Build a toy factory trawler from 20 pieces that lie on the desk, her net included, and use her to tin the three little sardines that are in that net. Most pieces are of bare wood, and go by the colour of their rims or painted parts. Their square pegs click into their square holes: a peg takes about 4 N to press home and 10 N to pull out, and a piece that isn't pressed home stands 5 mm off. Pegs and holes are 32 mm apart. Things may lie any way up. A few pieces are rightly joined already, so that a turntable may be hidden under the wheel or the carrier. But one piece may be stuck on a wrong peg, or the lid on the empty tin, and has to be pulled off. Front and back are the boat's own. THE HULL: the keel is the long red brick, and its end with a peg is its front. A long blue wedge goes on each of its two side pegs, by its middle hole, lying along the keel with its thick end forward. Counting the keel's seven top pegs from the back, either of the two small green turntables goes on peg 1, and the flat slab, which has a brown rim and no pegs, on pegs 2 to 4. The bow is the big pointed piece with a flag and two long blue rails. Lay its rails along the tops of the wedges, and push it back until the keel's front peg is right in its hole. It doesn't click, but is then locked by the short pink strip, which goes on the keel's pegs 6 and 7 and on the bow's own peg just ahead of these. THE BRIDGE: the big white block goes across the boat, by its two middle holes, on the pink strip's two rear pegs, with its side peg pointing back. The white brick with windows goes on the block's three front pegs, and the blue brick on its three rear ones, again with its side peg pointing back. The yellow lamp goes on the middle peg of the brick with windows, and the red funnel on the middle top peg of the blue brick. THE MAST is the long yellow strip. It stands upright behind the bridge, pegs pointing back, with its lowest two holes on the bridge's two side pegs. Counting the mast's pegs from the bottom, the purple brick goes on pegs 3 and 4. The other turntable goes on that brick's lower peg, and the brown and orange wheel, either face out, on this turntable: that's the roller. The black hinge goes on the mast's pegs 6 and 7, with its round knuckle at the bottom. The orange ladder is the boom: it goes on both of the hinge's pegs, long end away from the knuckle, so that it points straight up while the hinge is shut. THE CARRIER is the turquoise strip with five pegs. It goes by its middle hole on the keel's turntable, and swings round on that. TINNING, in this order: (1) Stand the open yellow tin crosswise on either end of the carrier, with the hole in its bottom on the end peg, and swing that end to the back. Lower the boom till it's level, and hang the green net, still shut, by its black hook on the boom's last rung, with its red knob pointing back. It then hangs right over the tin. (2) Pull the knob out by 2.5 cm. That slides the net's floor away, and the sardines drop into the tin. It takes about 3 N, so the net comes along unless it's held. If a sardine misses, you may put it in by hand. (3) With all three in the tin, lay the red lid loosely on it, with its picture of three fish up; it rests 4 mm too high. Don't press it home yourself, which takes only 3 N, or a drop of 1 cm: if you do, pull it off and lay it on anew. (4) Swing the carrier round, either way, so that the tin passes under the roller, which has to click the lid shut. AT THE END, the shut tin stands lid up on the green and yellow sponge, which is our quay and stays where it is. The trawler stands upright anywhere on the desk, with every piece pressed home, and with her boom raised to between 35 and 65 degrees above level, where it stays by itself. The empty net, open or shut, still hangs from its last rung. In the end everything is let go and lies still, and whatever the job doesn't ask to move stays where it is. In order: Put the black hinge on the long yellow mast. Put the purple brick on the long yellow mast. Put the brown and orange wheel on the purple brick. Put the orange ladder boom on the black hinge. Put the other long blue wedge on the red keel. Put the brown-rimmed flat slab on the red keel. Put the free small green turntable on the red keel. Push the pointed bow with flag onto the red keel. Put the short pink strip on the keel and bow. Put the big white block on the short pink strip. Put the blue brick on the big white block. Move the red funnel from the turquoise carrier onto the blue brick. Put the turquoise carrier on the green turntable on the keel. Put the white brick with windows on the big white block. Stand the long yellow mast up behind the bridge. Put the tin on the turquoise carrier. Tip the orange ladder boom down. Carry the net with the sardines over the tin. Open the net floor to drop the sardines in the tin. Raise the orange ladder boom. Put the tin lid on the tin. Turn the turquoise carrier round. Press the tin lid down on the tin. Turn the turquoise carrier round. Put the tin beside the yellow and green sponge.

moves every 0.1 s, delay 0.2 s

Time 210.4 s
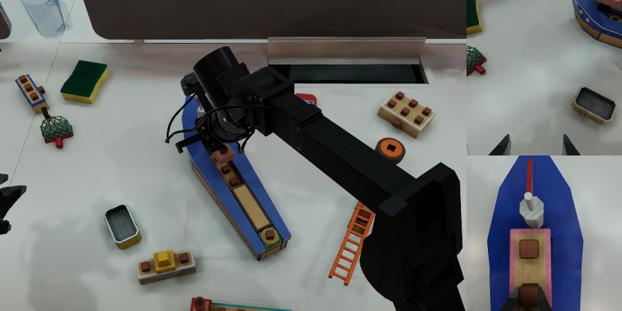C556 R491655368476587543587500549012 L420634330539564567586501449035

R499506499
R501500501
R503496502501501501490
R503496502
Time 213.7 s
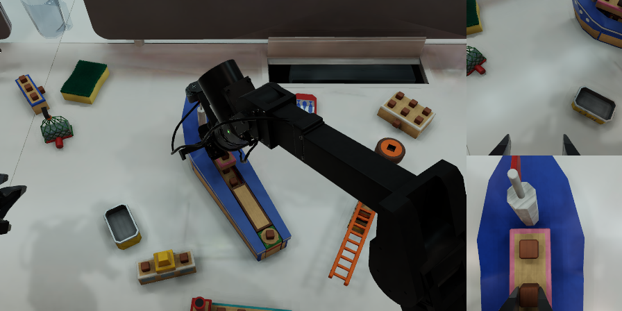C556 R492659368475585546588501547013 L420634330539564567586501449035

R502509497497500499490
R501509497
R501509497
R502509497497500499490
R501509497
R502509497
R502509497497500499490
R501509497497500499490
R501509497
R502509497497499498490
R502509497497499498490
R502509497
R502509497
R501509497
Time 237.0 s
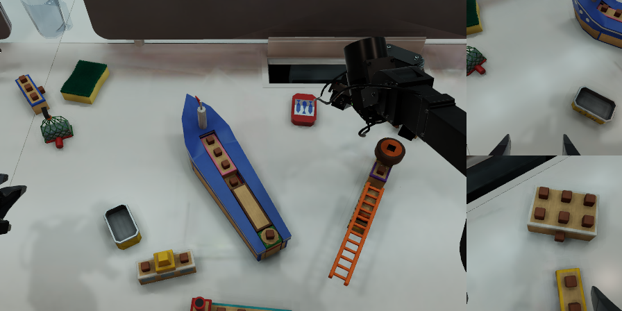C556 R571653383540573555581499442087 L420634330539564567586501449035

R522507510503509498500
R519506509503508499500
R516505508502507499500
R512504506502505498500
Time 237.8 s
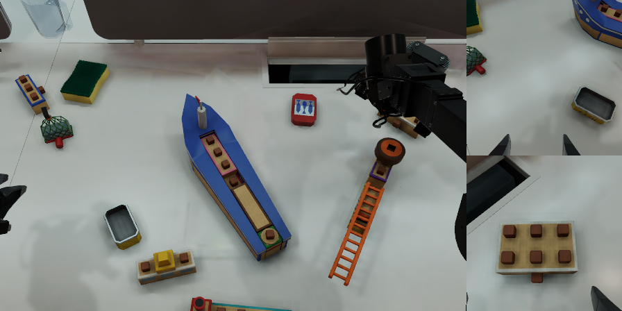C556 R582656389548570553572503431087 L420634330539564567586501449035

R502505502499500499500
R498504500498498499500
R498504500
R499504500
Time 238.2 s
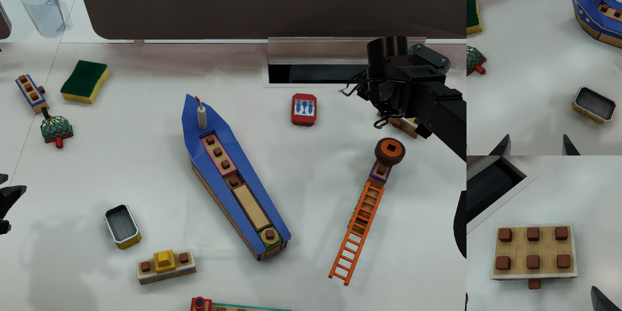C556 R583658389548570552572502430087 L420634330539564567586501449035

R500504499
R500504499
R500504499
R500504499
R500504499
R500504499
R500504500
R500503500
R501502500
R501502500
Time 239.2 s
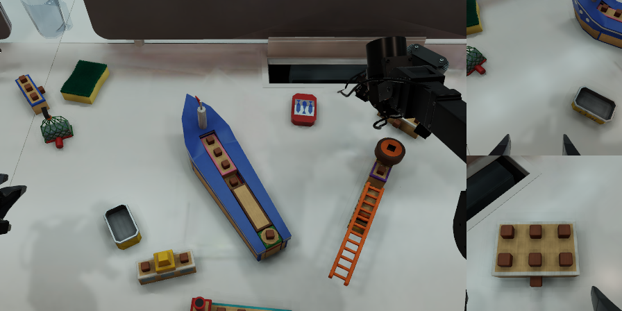C556 R583658389547571552573502432087 L420634330539564567586501449035

hold
R501502500
R501502500
R501502500
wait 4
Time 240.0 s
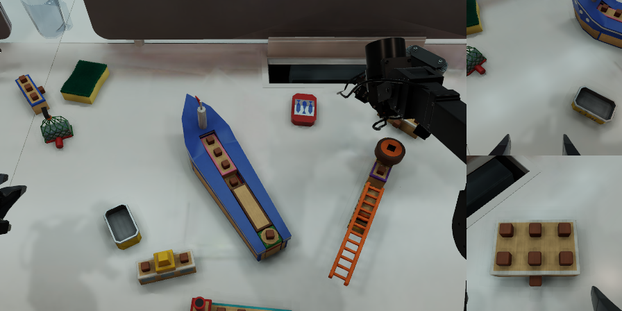C556 R583659389548571552573501432087 L420634330539564567586501449035

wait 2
R503504503
R506508506
R509514509
R510515511500500501500
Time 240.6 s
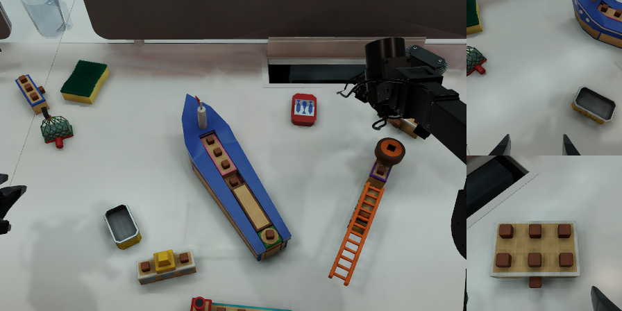C556 R583660390548571552573500432087 L420634330539564567586501449035

R509513511
R506509510
R504507510
R502506509
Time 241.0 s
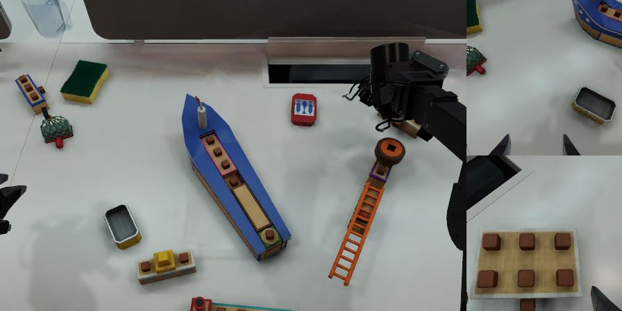C556 R587665392549571550572499431087 L420634330539564567586501449035

R502505507
R502503506
R502503506
R502505506
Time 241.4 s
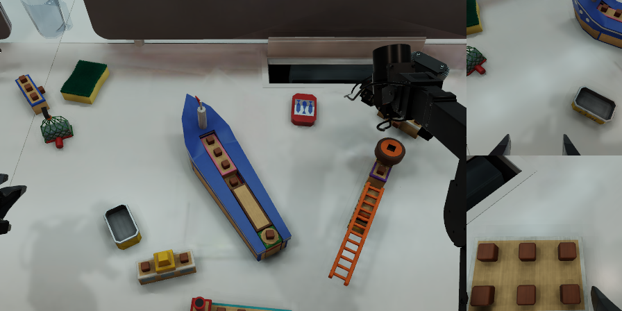C556 R589668395549571550572499431087 L420634330539564567586501449035

R501504505
R499501502
R497499501
R497499501
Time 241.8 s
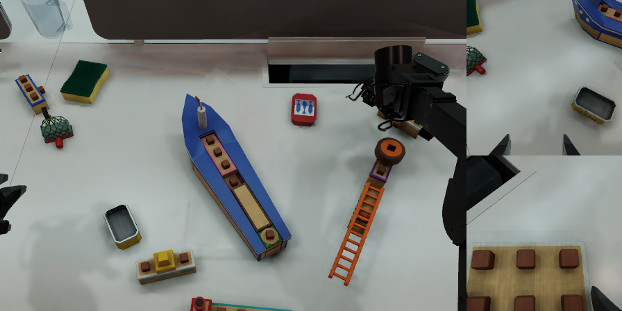C556 R590669396549572550572499431087 L420634330539564567586501449035

R497498501
R497497501
R497497501
R498498501
R498498501
R498498501
R498497501
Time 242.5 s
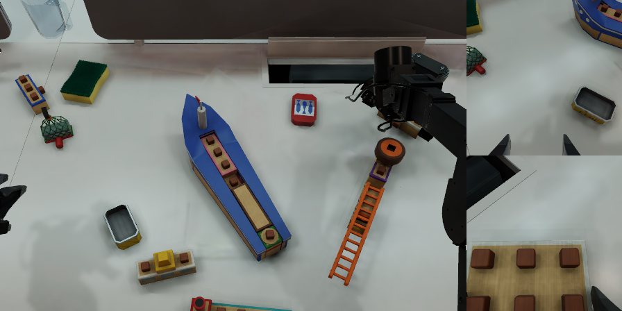C556 R590670396549571550572499431087 L420634330539564567586501449035

R498497501
R498498501
R498498501
R498498501
R498497501
R498498501
R498498501
R499497500
R499497500
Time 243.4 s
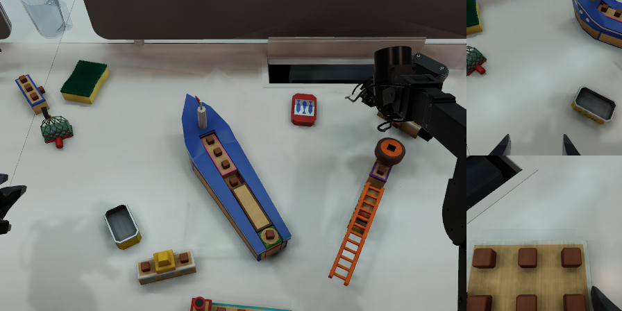C556 R590670396548572550573499431087 L420634330539564567586501449035

R499497501
R499498501
R499498501
R499497501
R499497501
R499497501
R499497501
R499497501
R499498501501500500460
R500498501500500500460
R500499500500500500460
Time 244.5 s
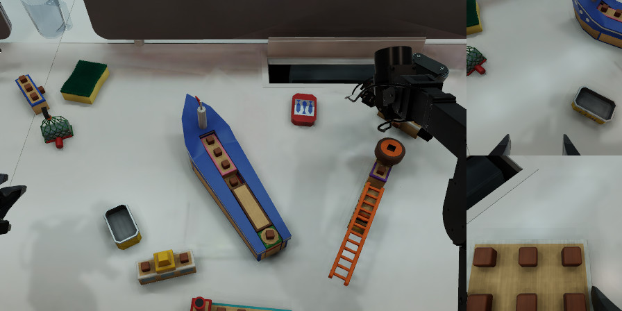C556 R590669396548572551573500431077 L420634330539564567586501449035

R501499500500501500460
R501499501501501500460
hold
hold
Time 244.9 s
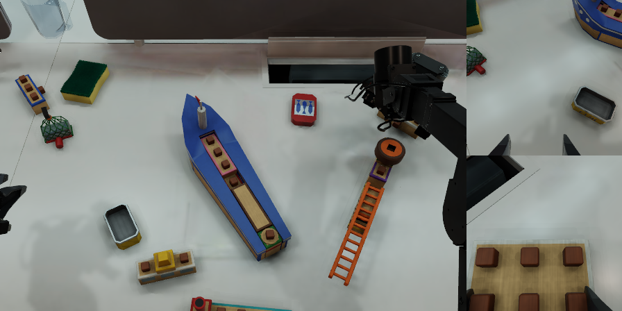C556 R589669396547572551573500432077 L420634330539564567586501449035

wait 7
R501493500
R501486499
R495475496500498499490
R490466494499496499490
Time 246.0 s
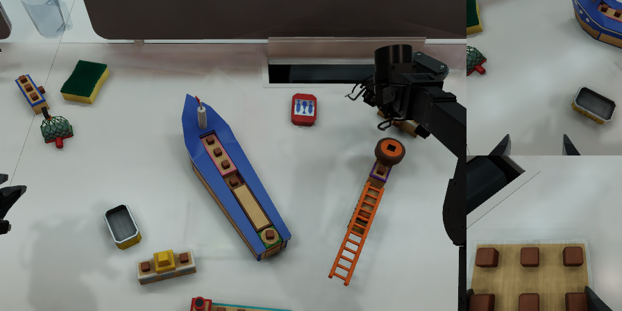C556 R589668396547572551573501431077 L420634330539564567586501449035

R477468491500491499490
R469477488499487500490
R465485487499485500490
R464487488499485500490
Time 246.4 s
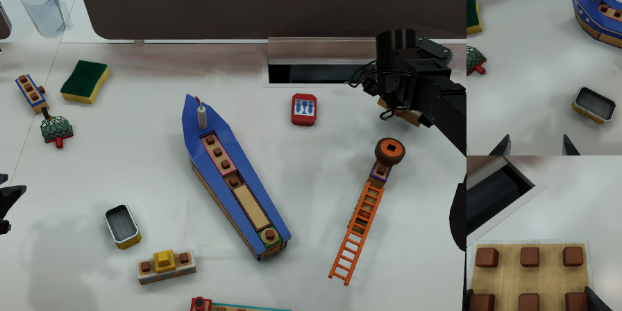C556 R583657393544571555578500437077 L420634330539564567586501449035

R463486488500485500490
R463487488500485501490
R462488488500485501490
R462490487500485500490
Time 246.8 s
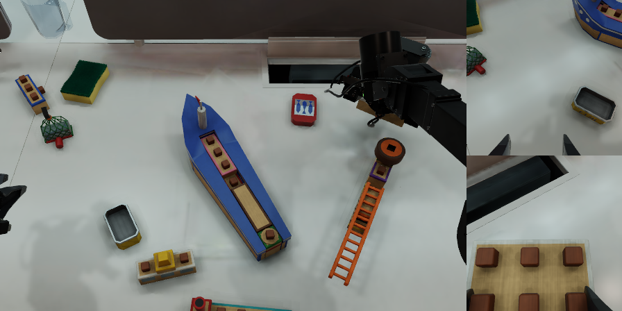C556 R570652388534572561588500452077 L420634330539564567586501449035

R462490487500485500490
R462491487501485500490
R462491487501485501490
R462492487500485501490
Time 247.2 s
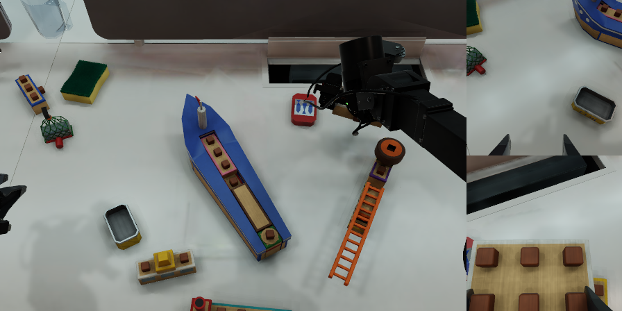C556 R557649384523571566595500468077 L420634330539564567586501449035

R461492487500484500490
R461493486500484500490
R462494486500484500490
R462494486500484501490
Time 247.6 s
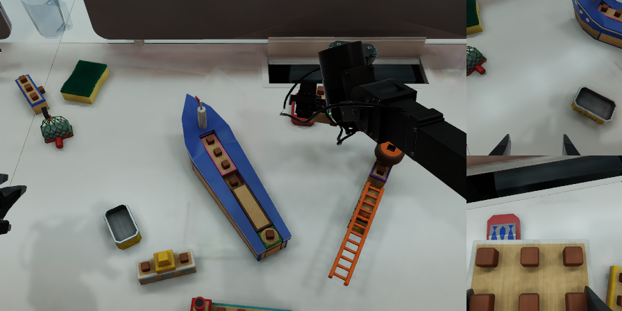C556 R543646379511571569599500485077 L420634330539564567586501449035

R461495486501484500490
R461495487501485500490
R460496486500485501490
R461496485500484501490
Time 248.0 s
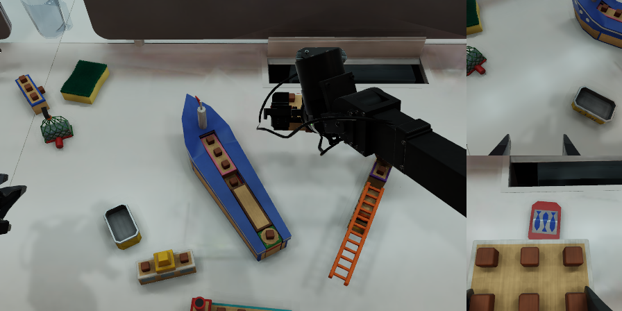C556 R529644374498571571600499503077 L420634330539564567586501449035

R462496486500484501490
R461498485500484500490
R460499485500484500490
R461499486500484501490
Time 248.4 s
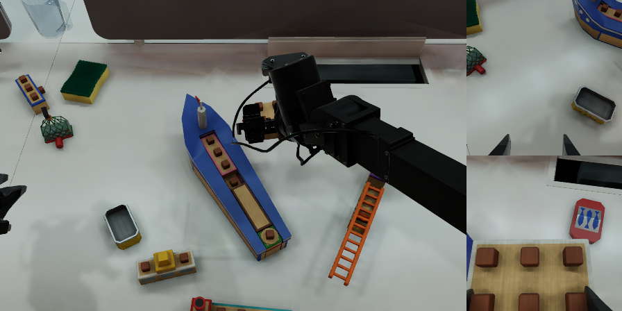C556 R518643369488571569598499518077 L420634330539564567586501449035

R461502487500484501490
R463506487500485501490
R466507488500486501490
R473510491500489501490
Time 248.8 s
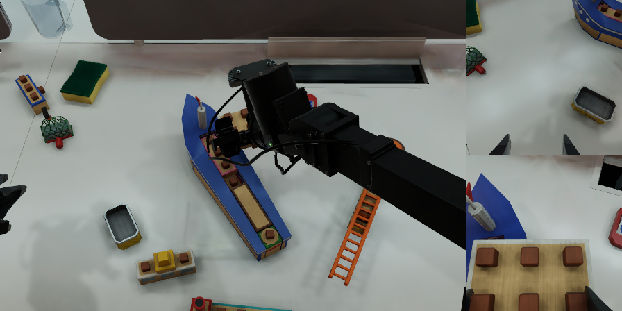C556 R505643364476571566594499535077 L420634330539564567586501449035

R480514494500491500490
R485516494500493500490
R487514494499494501490
R490509496499495501490
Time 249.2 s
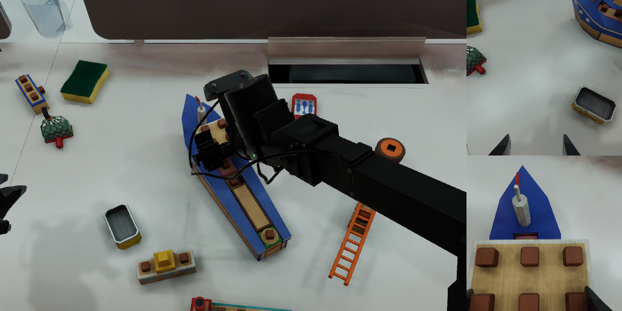C556 R497647362469571563589499545077 L420634330539564567586501449035

R493508498500496501490
R495510498500497501490
R495511498
R495509498
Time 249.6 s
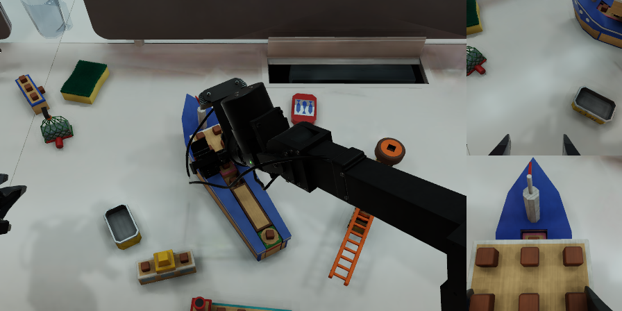C556 R495650361467571563588499548077 L420634330539564567586501449035

R497504499499499501490
R500501500
hold
hold
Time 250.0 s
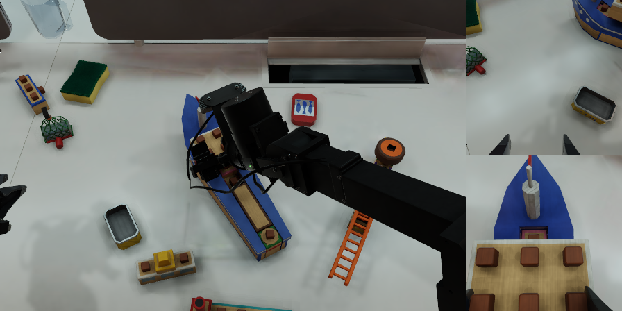C556 R495652361467571563588499548077 L420634330539564567586501449035

R497501498
R497501498
R498501498
R498501498
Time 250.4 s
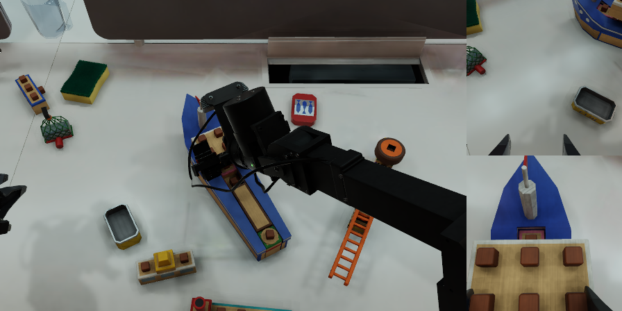C556 R496652361467571562588499548077 L420634330539564567586501449035

R498501498
R498501498
R498501498
R498501499
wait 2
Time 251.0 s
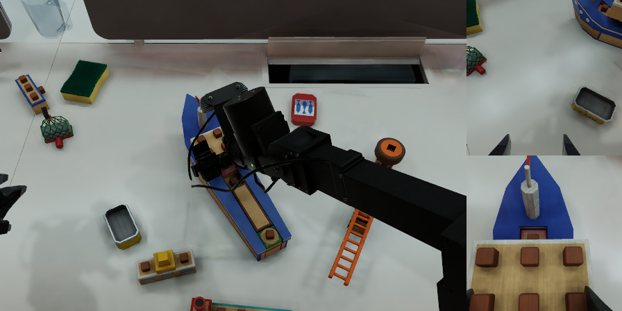C556 R495652361466571562588500548077 L420634330539564567586501449035

hold
R499501499500501500490
R499502499
R500505499
R501507500
R501506502
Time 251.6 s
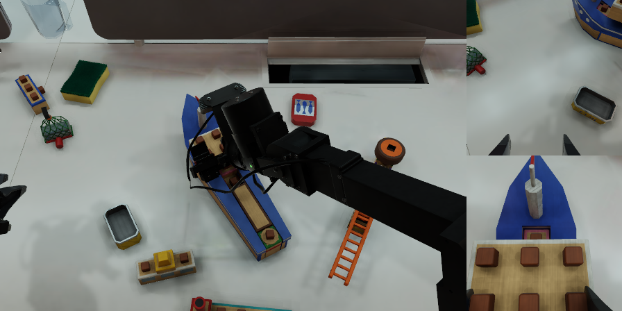C556 R495652361466571562587500549077 L420634330539564567586501449035

R500503502
R501501502
hold
hold
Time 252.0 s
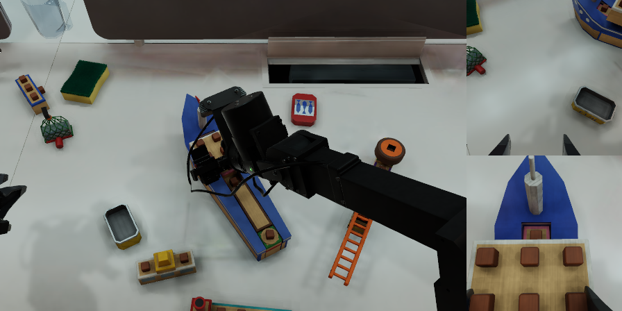C556 R495653361466571561587500549077 L420634330539564567586501449035

hold
hold
hold
hold
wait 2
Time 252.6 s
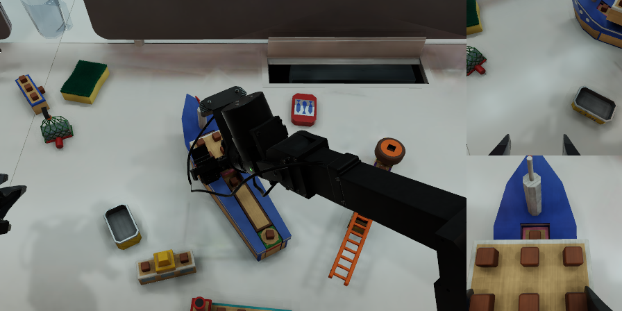C556 R495653361466571562588500548077 L420634330539564567586501449035

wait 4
R501502498
R502502497
R502502497
R501501497
R501502497
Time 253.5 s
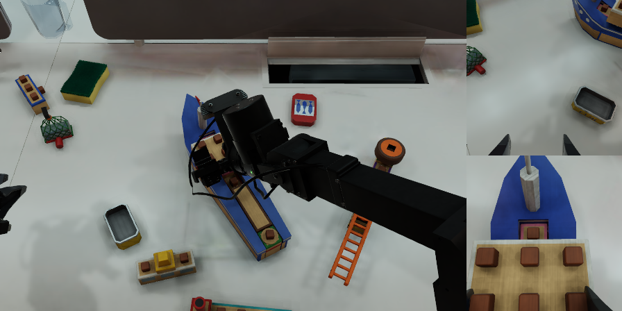C556 R495655361466571562588500548077 L420634330539564567586501449035

R501502497
R502502497
R502503497
R502503497
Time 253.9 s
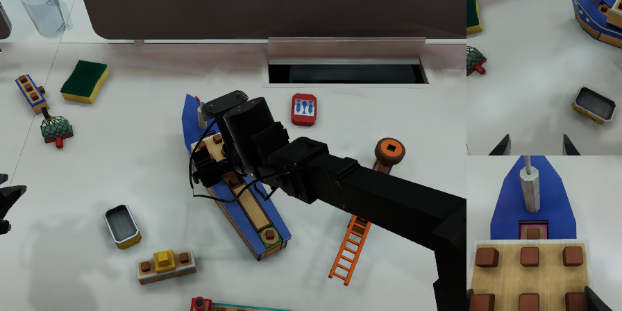C556 R495655361466570563588500548077 L420634330539564567586501449035

R502503497
R501503497
R501503497
R501503499
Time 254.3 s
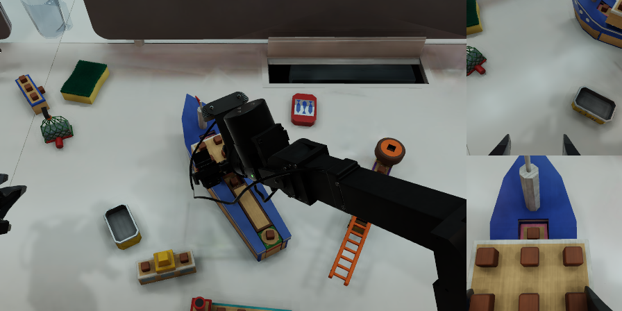C556 R495656360466570563588500548077 L420634330539564567586501449035

R500503500
R501508499497500498490
R501513497496500497490
R504520493494500496490
R507527488492499494490
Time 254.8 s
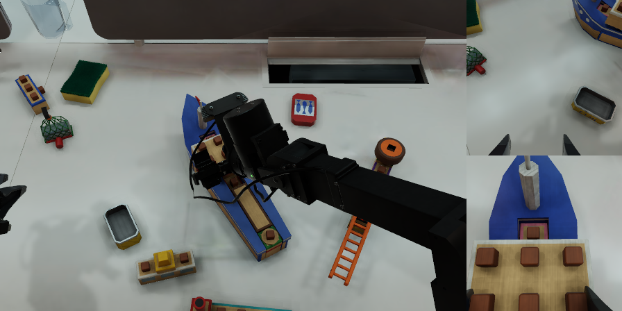C556 R495656361466570562588500548077 L420634330539564567586501449035

R510533484489499492490
R512539480486499491490
R515545475484499489490
R518548470482498488490
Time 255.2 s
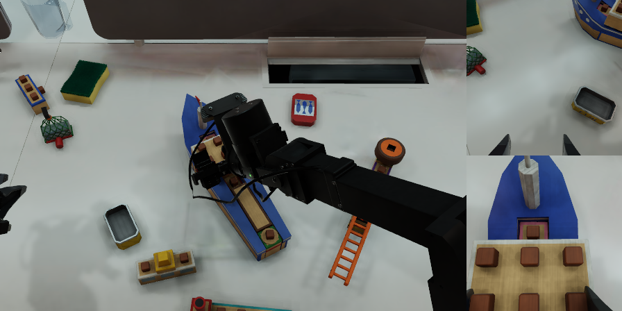C556 R495657361467571562588500547077 L420634330539564567586501449035

R518547471483498488490
R518547471483498488490
R518547471483499488490
R518547471483499489490
R514538477486499491490
R511529483490499493490
R508522487492499495490
R505513492495499497490
R502505497498500499490
R499497501501500501490
R499498501
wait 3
R500499501501500500514
R500499500501500500512
